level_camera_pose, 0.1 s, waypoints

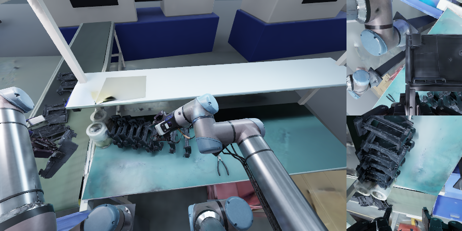R -100 550 360, -73 68 8, 16 27 -95, 50. L -450 524 239, 64 76 -7, -51 49 70, 15. Camera 926, 0 77 64, 100 0 0
R475637340427568508516527405050 L387631310564576493449549570015

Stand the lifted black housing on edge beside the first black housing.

R470630334427567488549539422050 L410633308567571479483542589000
